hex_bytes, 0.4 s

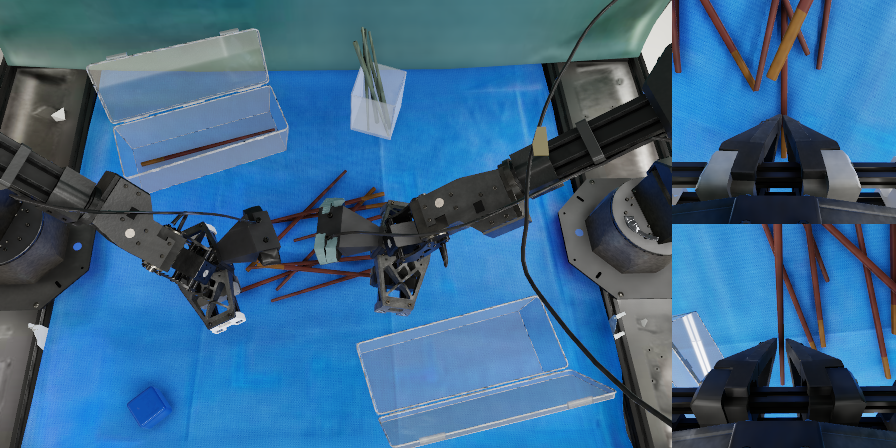R 75 740 255, -17 98 2, 9 0 100, 4. L -153 778 245, 22 97 8, 37 -1 -93, 0. Camera 798, 1 91 42, 100 -1 0

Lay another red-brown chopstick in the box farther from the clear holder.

5807406498E176D7ADFFF803801801800800800FFF
